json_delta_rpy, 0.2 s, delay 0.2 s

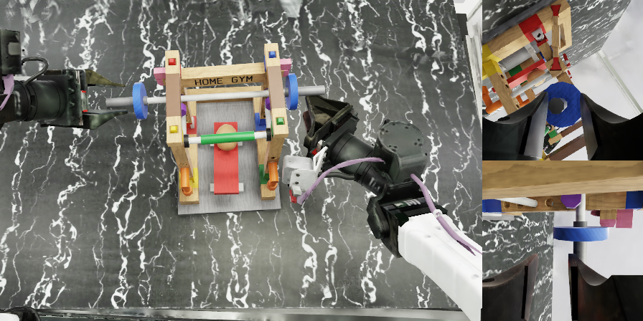R 388 -136 165, 62 74 -25, 34 3 94, 33. L 385 184 184, 46 -48 -74, 86 5 50, 33. Camera 61 -27 803, 34 0 -94, 4 -100 2

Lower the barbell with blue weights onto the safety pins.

{"right": {"position": {"x": 0.2, "y": -0.2, "z": 3.4}, "rotation": {"roll": 0.1, "pitch": -0.7, "yaw": -0.2}, "grip": 0.38}, "left": {"position": {"x": -0.1, "y": -0.3, "z": -0.8}, "grip": 0.37}}
